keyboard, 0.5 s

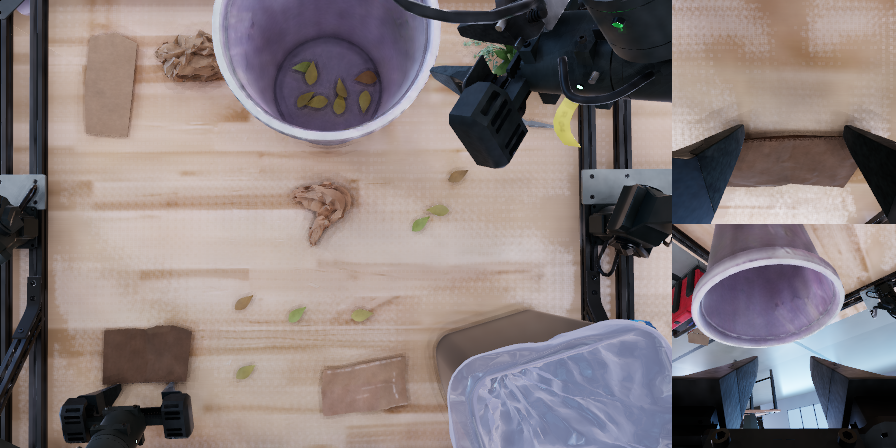R 108 457 154, -62 74 26, -54 -16 -83, 44. L -290 842 -242, -1 96 28, -100 0 -4, 79. Camera 856, 1 100 2, 100 -1 0

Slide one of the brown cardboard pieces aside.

L> a1 r1 w29
